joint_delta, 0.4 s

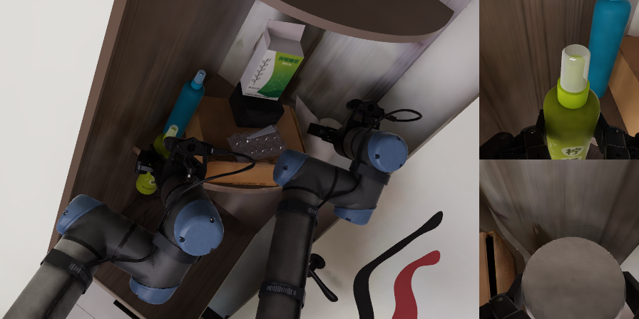R joints -112 -89 -77 -58 93 -3, 541 -578 568, 67 -23 -71, -32 -95 0, 88. L joints -126 -83 -92 -40 116 -18, 466 -135 574, 85 -8 -52, -10 -100 0, 45. Camera -125 197 1415, 51 -44 -74, -22 -90 38

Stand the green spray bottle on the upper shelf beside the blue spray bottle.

R500513506481500500499 L499495538466505496461
